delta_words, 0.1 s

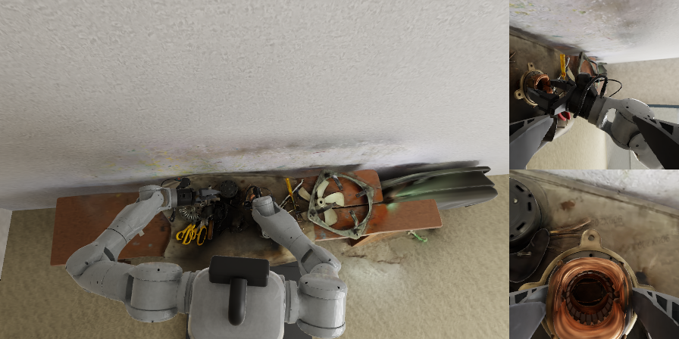R 27 1430 319, -10 92 38, 97 1 25, 74. L -147 1211 293, 92 36 16, 37 -93 -4, 78. Camera 1494, 1 95 32, 100 -1 0

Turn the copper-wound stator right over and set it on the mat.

R right 2 up 1 away 2 tipaway 0 close 40 L right 0 open 1
